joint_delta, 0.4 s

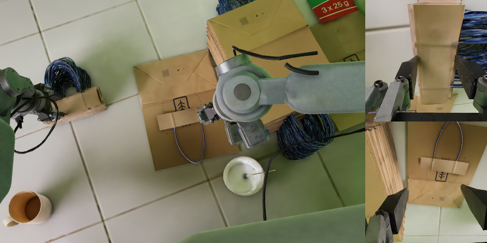R joints 5 52 -69 112 -45 21 -70, 378 -74 251, 20 5 -98, -26 97 -1, 65. L joints 40 -57 -7 -63 -146 -6 -68, 499 314 95, 14 -24 -96, 98 16 10, 44. Camera 109 51 1201, 26 -4 -96, -16 -99 0

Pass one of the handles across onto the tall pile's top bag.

R500500500500500500500501 L505517491456493478472490
